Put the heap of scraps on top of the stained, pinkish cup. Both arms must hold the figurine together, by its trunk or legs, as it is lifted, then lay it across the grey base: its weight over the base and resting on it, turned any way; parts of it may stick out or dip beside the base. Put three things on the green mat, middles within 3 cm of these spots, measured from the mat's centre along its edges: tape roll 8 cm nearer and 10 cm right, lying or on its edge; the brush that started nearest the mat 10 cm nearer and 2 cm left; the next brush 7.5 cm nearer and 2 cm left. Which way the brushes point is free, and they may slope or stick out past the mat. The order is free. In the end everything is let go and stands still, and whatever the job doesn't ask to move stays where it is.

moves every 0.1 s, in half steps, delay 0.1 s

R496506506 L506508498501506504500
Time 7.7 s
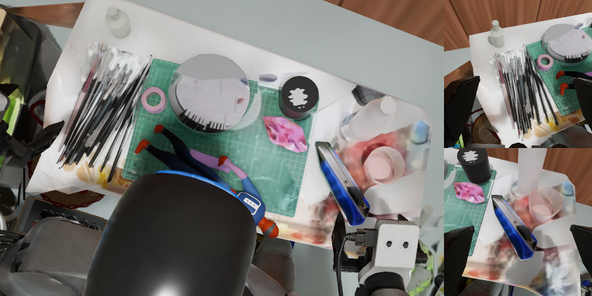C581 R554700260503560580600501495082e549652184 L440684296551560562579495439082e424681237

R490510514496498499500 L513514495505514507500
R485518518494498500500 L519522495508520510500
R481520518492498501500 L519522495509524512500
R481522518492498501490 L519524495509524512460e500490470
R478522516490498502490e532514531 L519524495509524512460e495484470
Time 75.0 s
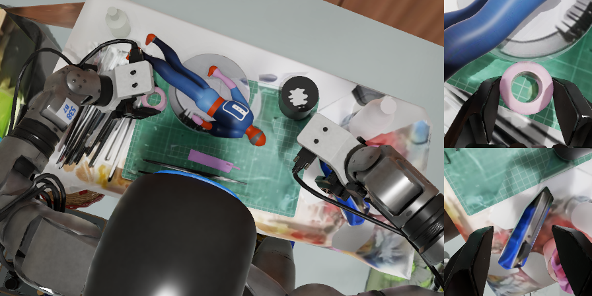C581 R542710278479597516561500579049e570648238 L475732310566575508513499401042e429682266

L493476498
L495472498
L495470498
L497480497
L499488498
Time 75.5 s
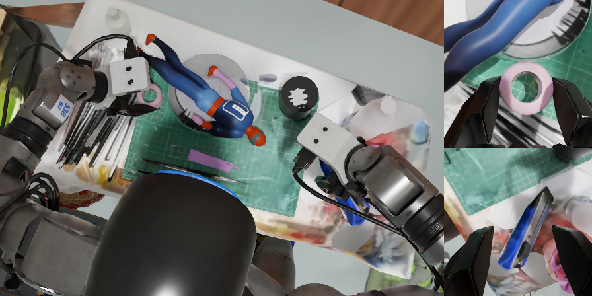C581 R542710278479597516561500579049e570648238 L473727310565575508512500401042e427679266

L499496498
hold
hold
hold
hold
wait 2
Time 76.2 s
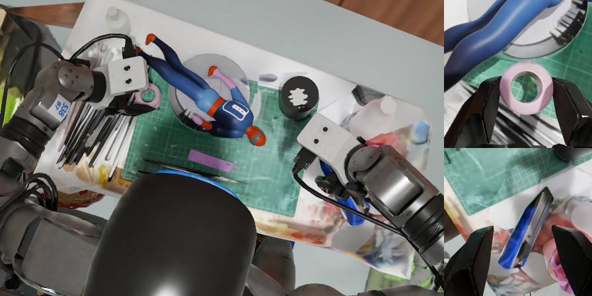C581 R542710278479597516561500579049e570648238 L473726310565575508512500401042e427679265

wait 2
L504498492
L505494483
L508492476
L510488475
L511488472
L511488472
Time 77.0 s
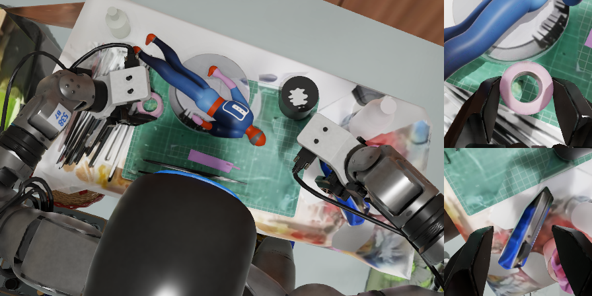C581 R542710278479597516561500579049e570648238 L474725305565575507512499401042e425678263

L514488474
L515488476
L516488475
L516490475
L518490474
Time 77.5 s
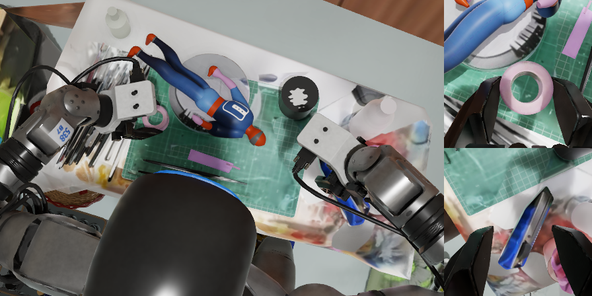C581 R542710278479597516561500579049e570648238 L477723299566575507512499401042e423677259

L518492474
L521494475
L523494477
L525496474
L526498471
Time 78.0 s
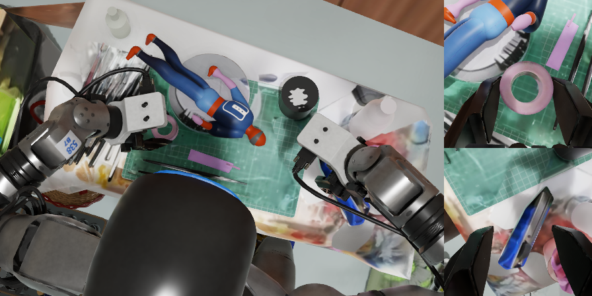C581 R542710278479597516561500579049e570648238 L481720294566575508512500401042e422678258

L526498473
L526498473
L528498477
L530498476
L530500476
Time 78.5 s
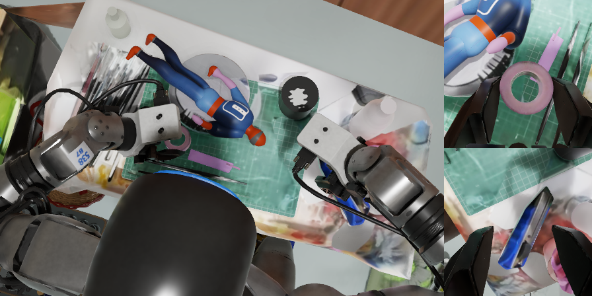C581 R542710278479597516561500579049e570648238 L486719290566575508512500401042e424680258

L530500476
L530502478
L530502478
L530504478
L529504479
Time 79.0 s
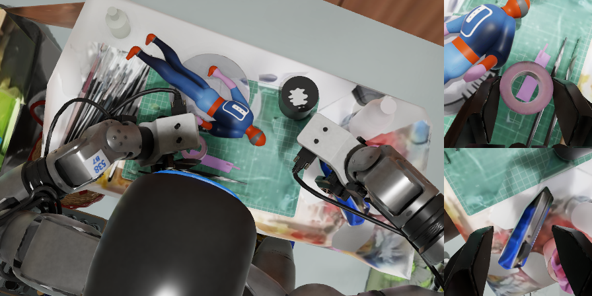C581 R542710278479597516561500579049e570648238 L493718286566575508512499401042e428683259

L529504481
L530506483
L530506483
L530508483
L530508483
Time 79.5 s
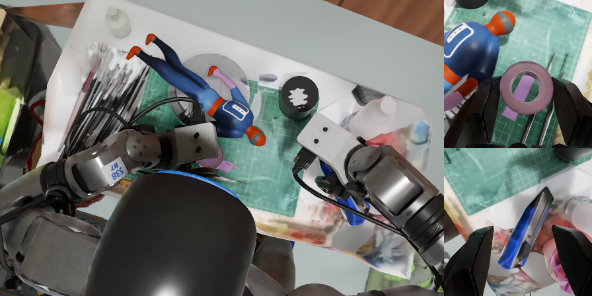C581 R542710278479597516561500579049e570648238 L500718283566575507512499401042e433687261

L531508485
L531508485
L531508485
L531512485
L531512485
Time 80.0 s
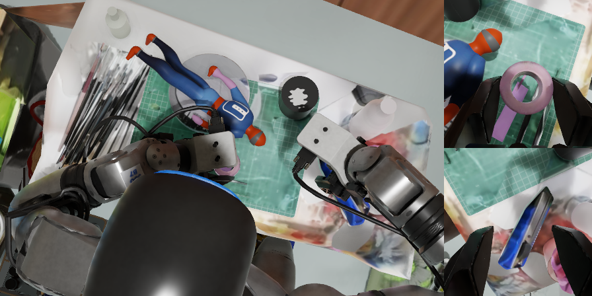C581 R542710278479597516561500579049e570648238 L506719280566575507512499401042e439691261

L531514485
L530512483
L528514483
L531514485
L531514485
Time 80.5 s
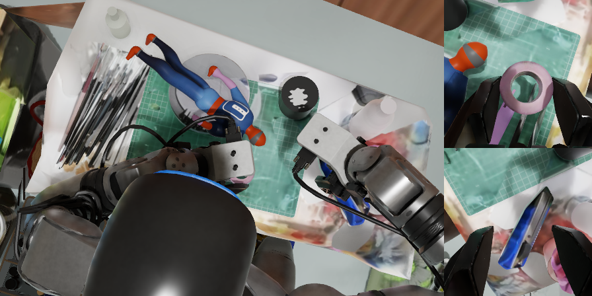C581 R542710278479597516561500579049e570648238 L512721277565575507512499401042e445694261

L532514484
L530516483
L529516481
L531514480
L533514480
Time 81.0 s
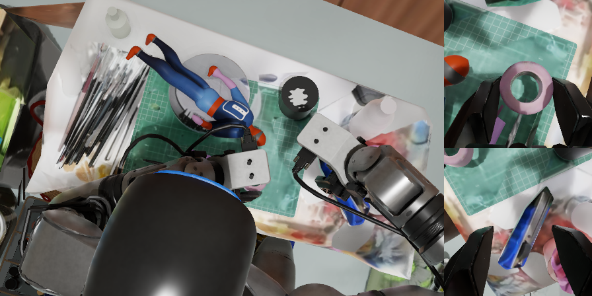C581 R542710278479597516561500579049e570648238 L517725274565576507513499401042e450695259

L531516480
L530516478
L527516480
L525516480
L520518484
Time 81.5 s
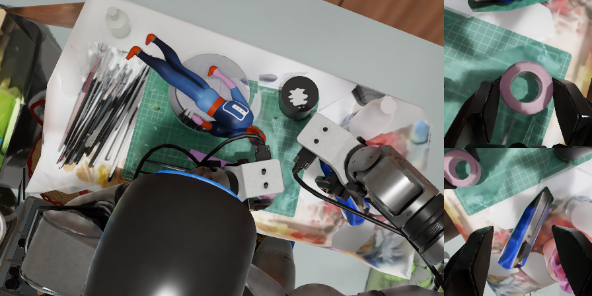C581 R542710278479597516561500579049e570648238 L522728271564576508513499401042e454696258

L516516486
L513514489
L511512490
L511506490
L509500488
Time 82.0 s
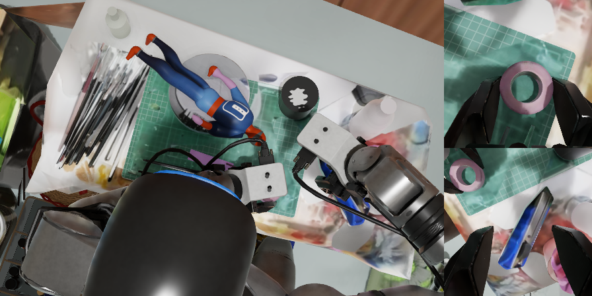C581 R542710278479597516561500579049e570648238 L524732271564576508513499401042e455697257

L507498489502502499514
L507498489502502499514
L507498489502502499511
L509496490
L509496490
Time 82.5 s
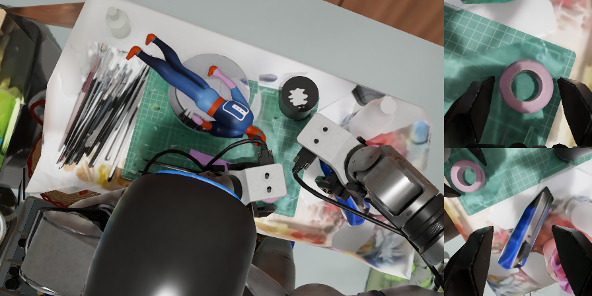C581 R542710278479597516561500579049e570648238 L523733271564576508514499401055e454697256

L509496490
L509496490
L509496490
L505498492
L499490492
L495482491
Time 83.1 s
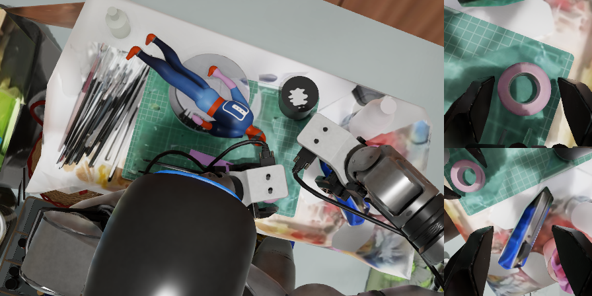C581 R542710278479597516561500579049e570648238 L524732270564576508513500401055e455697256

L488474491
L487472492
L486470490
L488468490
L487470488
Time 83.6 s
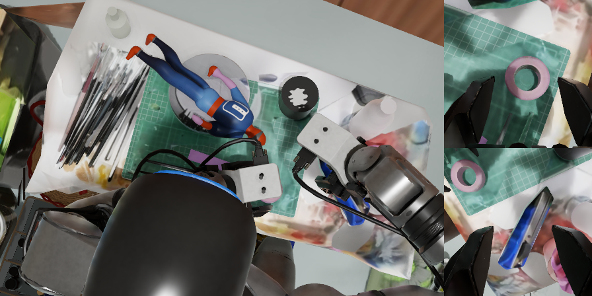C581 R542710278479597516561500579049e570648238 L521727271564576510514502401055e453697256

L484470486
L491480488
L498490488
L502498489
L505498490
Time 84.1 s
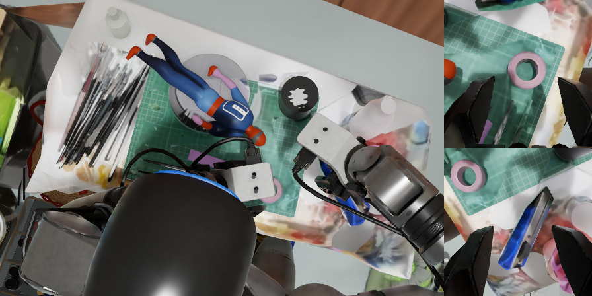C581 R542710278479597516561500579049e570648238 L518723270564576510514502401055e452696256

L503498490
L503498490
L505498490
L505498490
L505498490
L505498490
L505498490
L503500490
L502500493
L501500496
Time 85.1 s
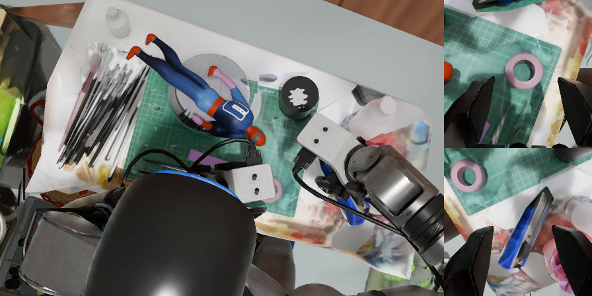C581 R542710278479597516561500579049e570648238 L518723270564576509513501401055e452697256

hold
hold
hold
hold
hold
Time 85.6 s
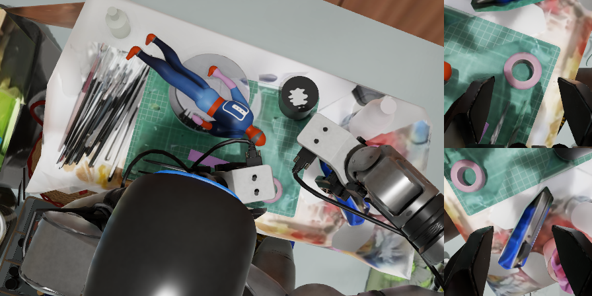C581 R542710278479597516561500579049e570648238 L518723269564576509513501401055e452697256

hold
hold
hold
hold
hold
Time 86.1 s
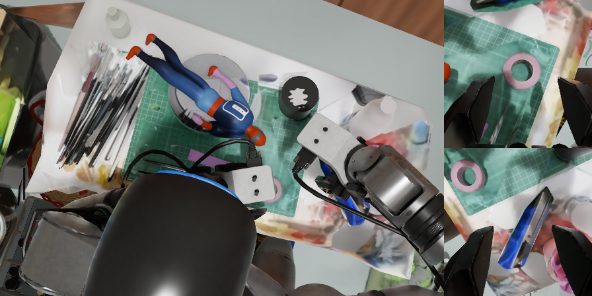C581 R542710278479597516561500579049e570648238 L518723269565576509513501401055e452697256

hold
hold
hold
hold
hold
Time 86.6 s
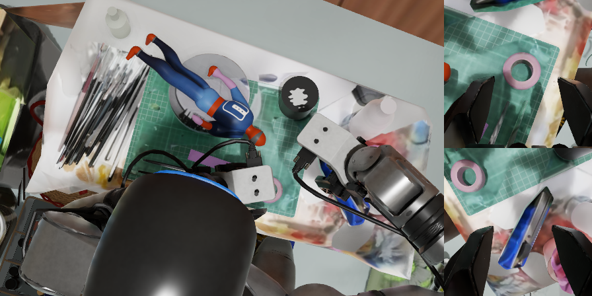C581 R542710278479597516561500579049e570648238 L518723269565576509513501401055e452697256

done
